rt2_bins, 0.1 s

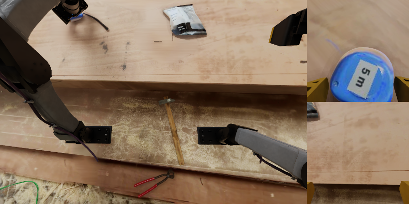R 278 -358 348, 47 -1 -88, 0 -100 1, 93. L 542 367 182, 47 52 -71, 74 -67 0, 68. Camera 59 -3 616, 17 1 -98, 1 -100 -1

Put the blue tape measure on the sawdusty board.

0 128 128 128 128 128 128 0 124 126 137 128 129 128 183
